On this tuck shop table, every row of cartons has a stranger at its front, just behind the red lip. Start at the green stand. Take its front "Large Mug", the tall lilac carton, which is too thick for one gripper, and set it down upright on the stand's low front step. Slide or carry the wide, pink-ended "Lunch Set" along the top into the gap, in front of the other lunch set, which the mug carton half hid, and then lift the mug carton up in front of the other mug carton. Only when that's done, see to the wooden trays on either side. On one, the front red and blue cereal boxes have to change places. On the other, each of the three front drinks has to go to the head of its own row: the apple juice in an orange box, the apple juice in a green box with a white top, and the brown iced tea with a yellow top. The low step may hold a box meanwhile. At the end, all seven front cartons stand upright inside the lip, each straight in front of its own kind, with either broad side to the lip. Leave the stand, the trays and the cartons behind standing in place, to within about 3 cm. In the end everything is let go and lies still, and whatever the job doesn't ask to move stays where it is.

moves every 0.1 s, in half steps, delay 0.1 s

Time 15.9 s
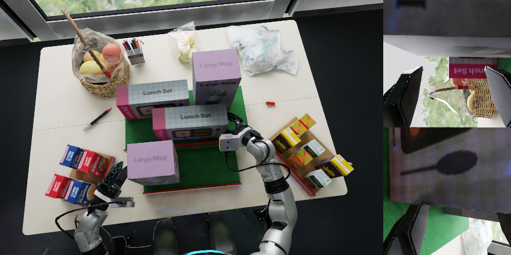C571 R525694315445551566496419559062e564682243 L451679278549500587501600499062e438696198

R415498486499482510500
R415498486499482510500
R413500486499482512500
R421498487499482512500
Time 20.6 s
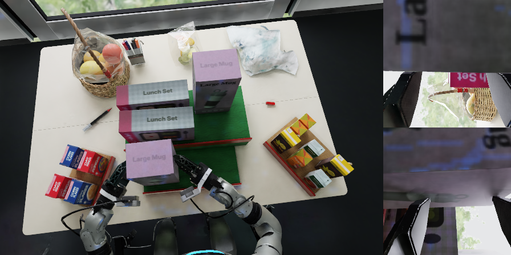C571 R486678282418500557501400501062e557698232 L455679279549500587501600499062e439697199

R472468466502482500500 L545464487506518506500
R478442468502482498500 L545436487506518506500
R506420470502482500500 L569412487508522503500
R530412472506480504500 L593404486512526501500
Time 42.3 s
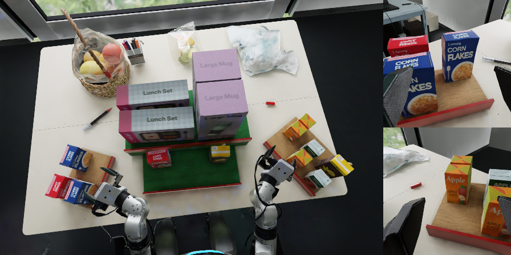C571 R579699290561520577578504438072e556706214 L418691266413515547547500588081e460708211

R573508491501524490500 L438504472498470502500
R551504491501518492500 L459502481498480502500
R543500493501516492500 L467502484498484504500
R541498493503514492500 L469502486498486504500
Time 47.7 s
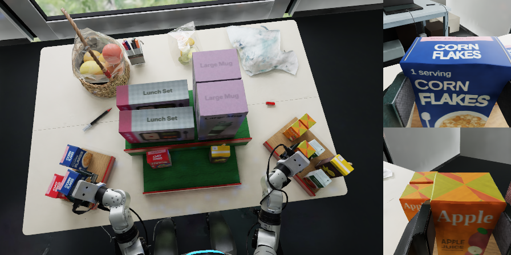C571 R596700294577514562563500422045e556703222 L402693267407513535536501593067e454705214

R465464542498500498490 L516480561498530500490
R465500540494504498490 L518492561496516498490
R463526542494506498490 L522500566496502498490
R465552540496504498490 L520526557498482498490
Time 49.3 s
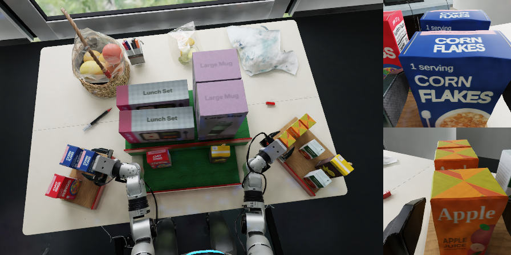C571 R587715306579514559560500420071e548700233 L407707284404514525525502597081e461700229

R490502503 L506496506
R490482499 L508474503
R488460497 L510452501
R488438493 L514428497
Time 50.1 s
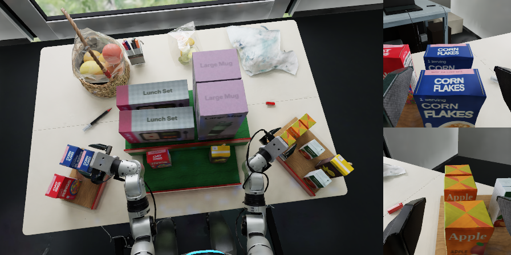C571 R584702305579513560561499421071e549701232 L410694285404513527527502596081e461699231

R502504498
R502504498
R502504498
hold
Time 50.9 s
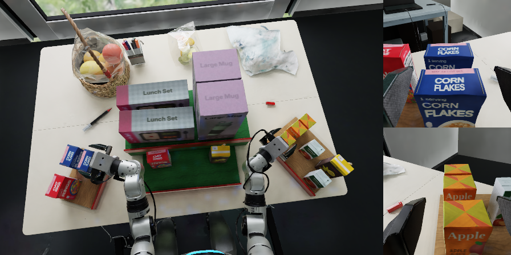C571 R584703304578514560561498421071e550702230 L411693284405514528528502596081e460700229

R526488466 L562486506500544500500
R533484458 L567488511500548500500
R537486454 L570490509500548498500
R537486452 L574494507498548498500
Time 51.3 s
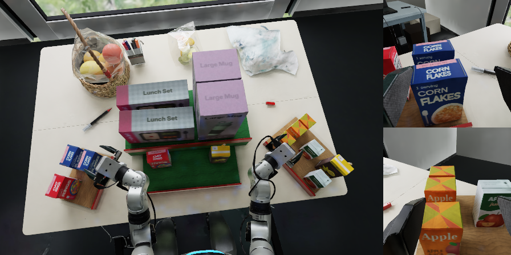C571 R590701297579514560561497421071e553703225 L421691285416513552553502585081e460703223

R539490451 L574494505500548498500
R542494449 L574498505498548500500
R544498449 L578500505500548500500
R544500447 L584504506498548498500
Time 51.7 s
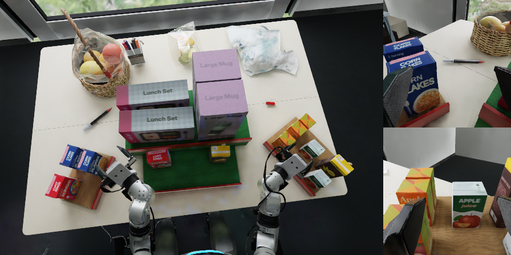C571 R596701288578515561561498421071e557705216 L434689287434513574575502566081e459706218

R544502449 L586508504498546498500
R544502449 L588510502498544498500
R532498464 L560510500498530498500
R532498466 L560510500498528498500
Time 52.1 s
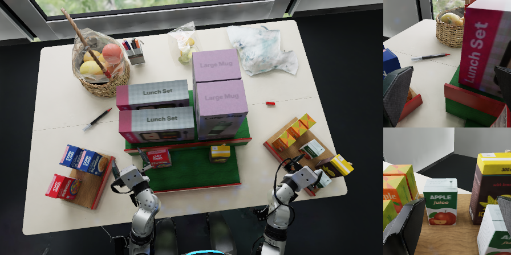C571 R603702280578515561562498421071e560705209 L449689288456513589590501544081e458707214

R532500464 L564514500498530500500
R535502462 L562514500498528500500
R528498468 L554512500498522498500
R526498474 L546512501498518498500
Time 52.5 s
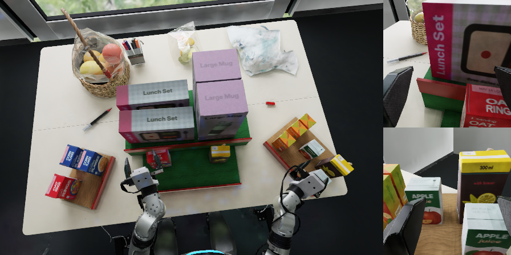C571 R606703275578515561562499422071e561704204 L459690288471512595596502529081e458707213

R522498475 L540512501498514498500
R519498479 L532512500498512498500
R517500481 L524512498498508498500
R517500483 L516510499498506498500
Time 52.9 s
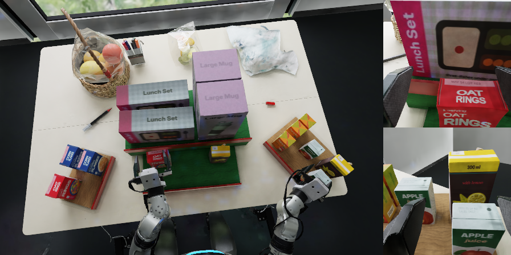C571 R608703273578515561562499422071e561704201 L467691288480513597598502520081e459707213

R517500483 L512510499
R517500483 L510508499498504498500
R517500483 L510508499
R515500483 L510508501498504498500
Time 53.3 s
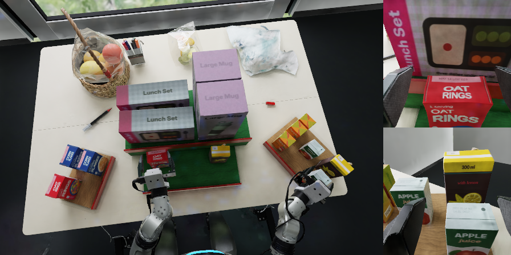C571 R609703271577515561562499422071e561704200 L470692288484513598599502516081e459707213

R513500487 L506508500
R513500489 L498506500
R511500491 L494506500
R511500491 L494506500
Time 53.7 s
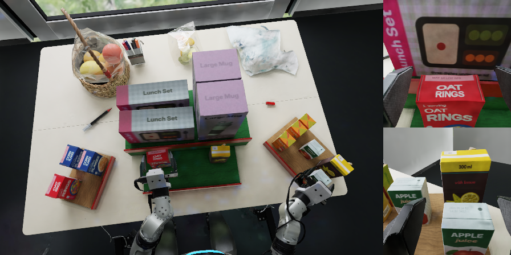C571 R610703271577515562562500422071e562704200 L471692288486513598599501514081e459707213

R511500489 L494506500
R511500489 L494506500
R509500493 L494506500
R504500496 L496506500
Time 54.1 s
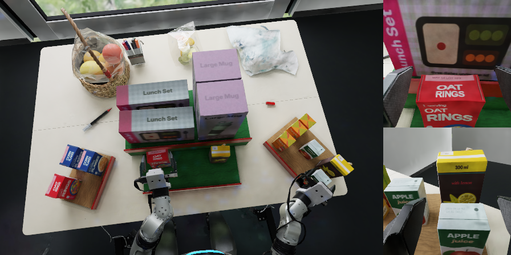C571 R611703270578515561561499421071e562704199 L471692288485513598599501515081e459708213

R504500498 L496504500
R502500498
hold
hold
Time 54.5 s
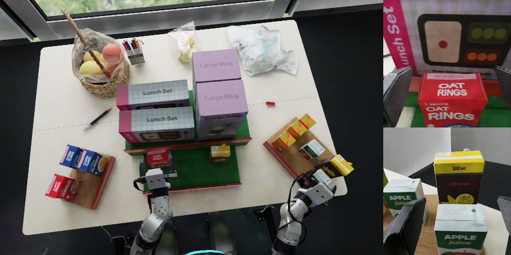C571 R611703270578514560561499421071e561704199 L470692288485514598599501515081e459708212

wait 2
R502524502500502500500 L500528504
R504548504500506500500 L500554506500498500500
R505562508500506498500 L501568510
R505556510 L503560512
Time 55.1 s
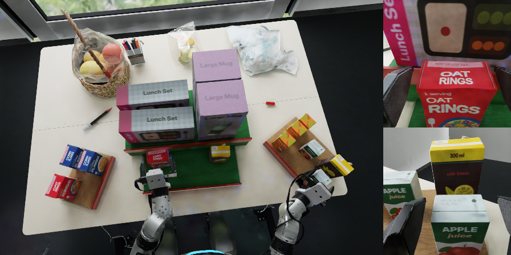C571 R612710270580515558559500419071e560704200 L470701289483515597599500517081e459708208

R505542508 L501544510
R502520506500498498461 L502520506502500502470
R498506506500498498461 L502504502502500502470
R496500504500498498475 L502498500502502500483
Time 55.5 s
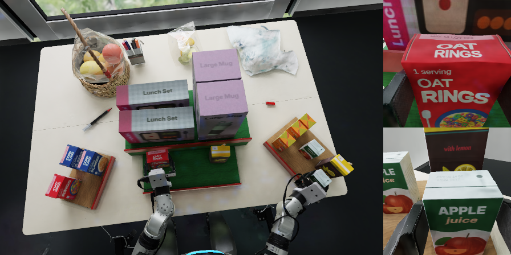C571 R613715271580515559559500419049e558705202 L470706290483514598599501517066e459709206

R496500502500500498485 L504498500502502500487
R496500502498500498487 L502498500500502500487
R496500504498500498487 L502498500500500500487
R496500504500500500487
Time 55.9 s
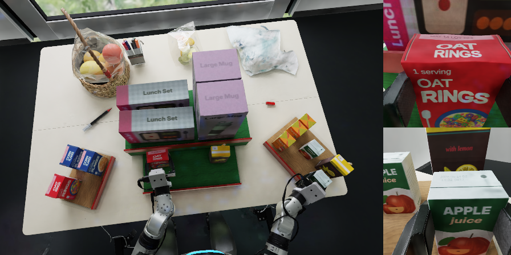C571 R613715271580514558559499419046e558705202 L470706290484514598599501517066e459709206

R498482502 L502482500
R498464502 L502464500
R500448502 L502448500
R504434502 L500444500
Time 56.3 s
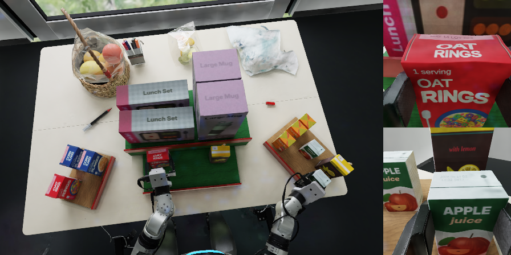C571 R612712271580516558559499419046e559705201 L470702290484514598599502516066e459708208

R502454502 L500466500
R502474500 L500484498
R502486500
R504486500 L500496500
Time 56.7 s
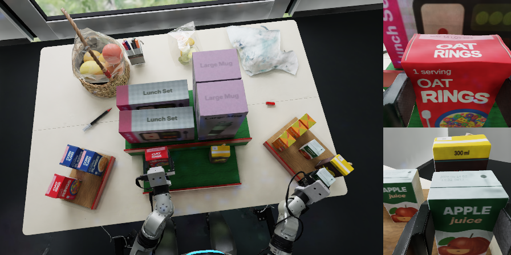C571 R612708271580516558559499419046e560704202 L470698290484514598599502516066e459708210

R504486500 L500496502
R504486500 L500496502
R502490500
R502494500
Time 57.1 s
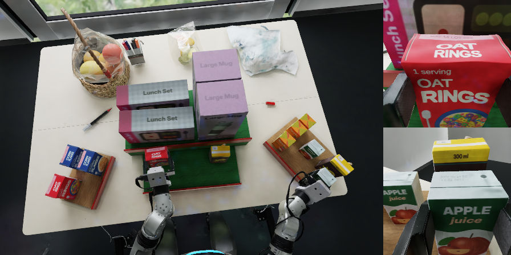C571 R612707271580515558559499419046e561704202 L470698290484514598599501516066e459708210

R502496500
hold
hold
hold
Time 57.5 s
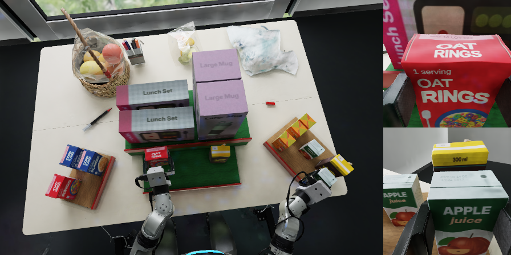C571 R612706271580514558559500419046e561704202 L470697290484514598599501516066e459708211

hold
R493496508498496500490 L472490494500492500490
R489492517498492500490 L445478488500484500490
R487494515498492500490 L451480489500486500490
R485496519500490500490 L445482488500484502490
R480494523500486502490 L435480486500480502490
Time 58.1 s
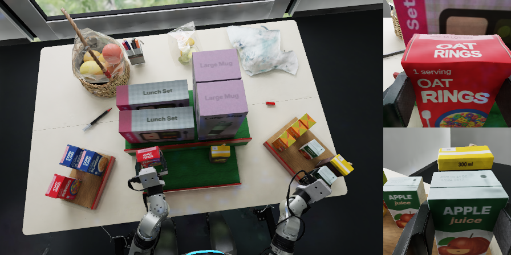C571 R611705273578514561561499421046e562704202 L462694289476513596597500524066e458708211

R480492525500486502490 L429476483498478502490
R478492527500486502490 L427474481498476500490
R478492529500486500490 L425474479498474500490
R478492529500486500490 L427478477498474502490
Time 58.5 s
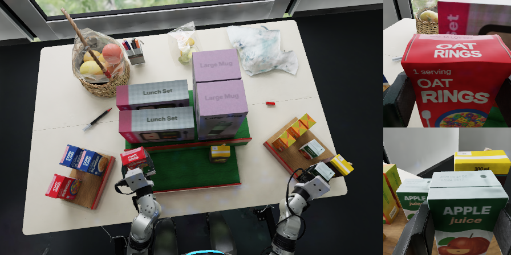C571 R609703277573514566567499426047e563703203 L449689286462514592592500538066e457707212

R476492530500488500490 L427478475498472502490
R474492532500488502490 L426476471498468502490
R476492528500490502490 L434480474498470502490
R474500526498498502490 L436484470498468500490e489492513
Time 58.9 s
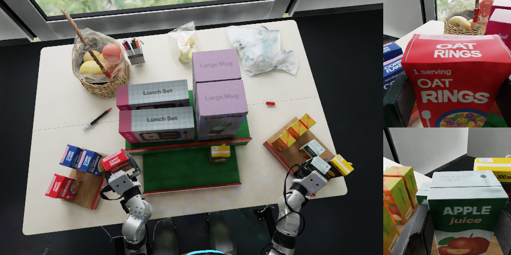C571 R605702281569514571572499430048e563703206 L437684282446513583584500554066e456706215

R470508528498506500490 L432484463498462500490e489490515
R477510520 L454488475498474500490
R483520517498510498490 L452496469496472502490
R485522519500514498490 L443498460496466502490
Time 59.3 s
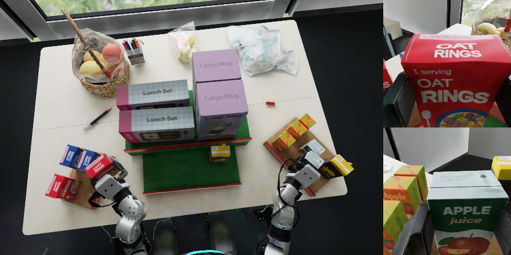C571 R602703285572514568569499428047e561704210 L427682276432513572573499569066e455705217

R485518517500510500490 L456498469496474502490
R487518513498510498490 L450508467496472502490
R489518511498512498490 L442520462496468502490
R487516513498510500490 L446518466496470502490
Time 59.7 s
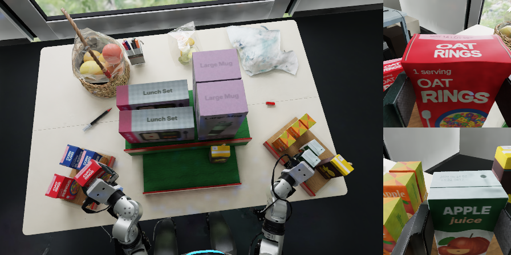C571 R600706287577515563563500423047e558705213 L419683270421514559560500580066e455705216

R489514509 L446526468498470502490
R489514509 L442536466498470502490
R489514511 L444540466498470504490
R489514509 L448542472500472504490
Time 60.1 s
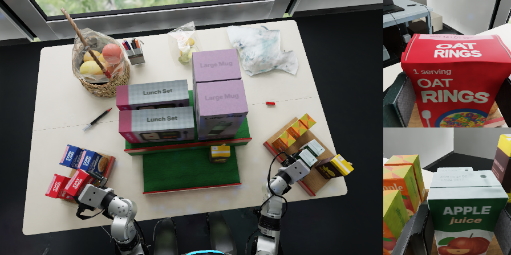C571 R600709287579515559560499420048e556705215 L409689264411515543544500590066e454706212

R489514509 L448550474500472504490
R489514509 L452550475498474504490
R489518509 L463550482498482504490
R489520509 L475552486498486504490
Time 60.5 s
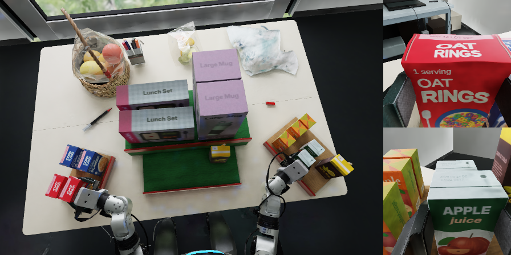C571 R600712288579515559560499420047e556706215 L402698260406515529530500595066e455707208

R489522509 L486556493498492504490
R489522509 L492554497
R489514509502498498527 L496532498498500506517
R487506509500498498527 L498512498498500504517
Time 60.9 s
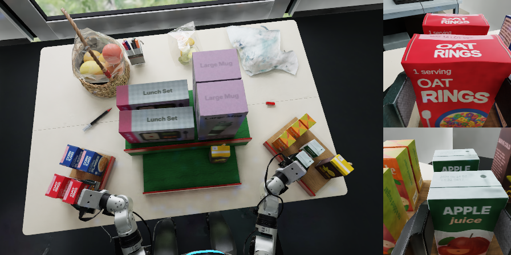C571 R600715288580514559560500420054e555706215 L400706259405514526526499597070e457708206

R485508509498496500519 L500506498496502502512
R485510507
R487508507
R487510507
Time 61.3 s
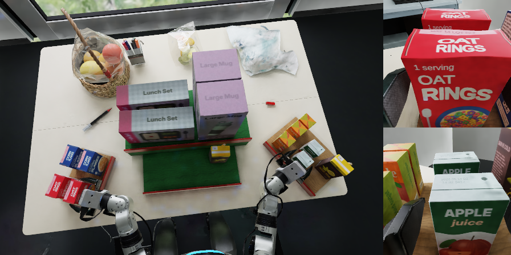C571 R600715288579513560560500420073e555706216 L400707259405515526527500596081e457708205

R490508505
R490484501 L508464497
R488460497 L518432493
R486434493 L529402492
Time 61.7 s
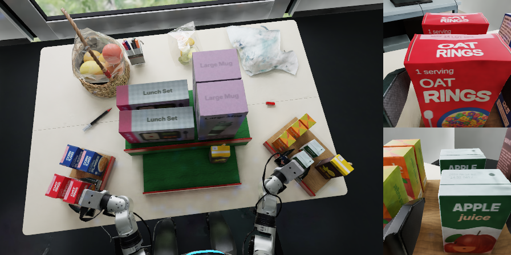C571 R598713289579513560561498421073e555706216 L401702259405513527527502596081e457708207

R489428489 L531392492
R493452491 L520430493
R498480494 L511476493
L502502496
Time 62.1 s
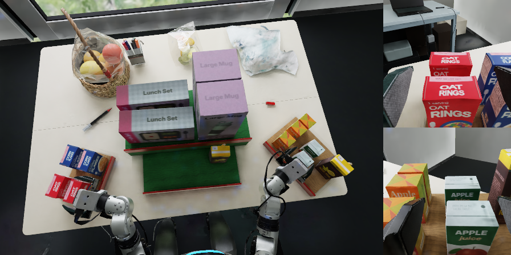C571 R596704288578513561562498421073e556706215 L405688258405513527527501596081e455706212

hold
hold
hold
hold
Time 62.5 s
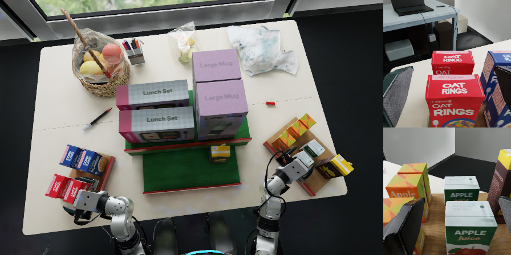C571 R596703287578514561561499421073e556705215 L405688257405514527527501596081e455706212

hold
hold
R472490502500488500500
R443478506500476500500
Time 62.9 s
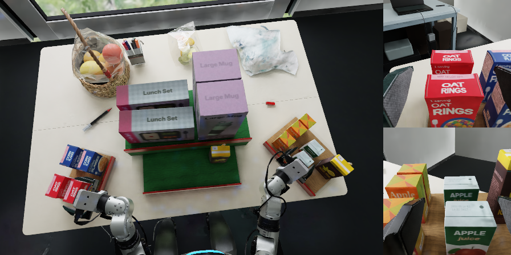C571 R596703287578514561562499422073e556706215 L405688258405514527528501596081e455706212

R443478508500476500500
R437478510500476500500
R427480509500472500500
R421478507500470500500
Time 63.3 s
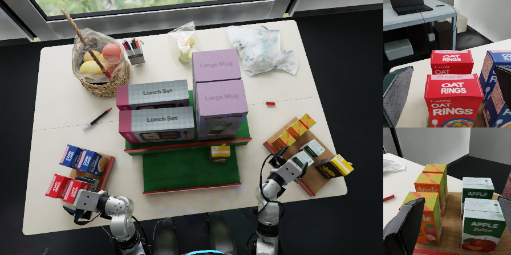C571 R585698288568513573573499432073e556706213 L405688258405514527528501596081e455706213

R417480507500470502509
R415482506498470502509
R411484506498468502505
R440492504498478502500
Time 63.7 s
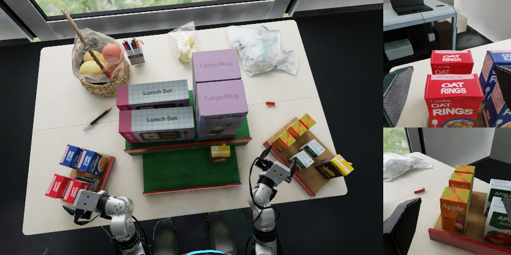C571 R571695289553513583584498446081e556706212 L405688258405514527528501596081e455706213

R438492504500478502500
R427492505500476502500
R411488506500472502500
R438492504500480502500
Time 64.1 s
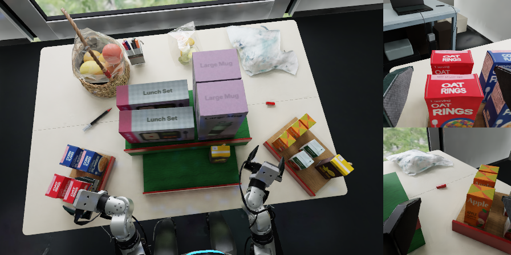C571 R560692290542513590591499458081e555706213 L405688258405514527528501596081e455706213

R436494504500478502500
R425496505500474502500
R411494506500470502500
R408498504498468502500
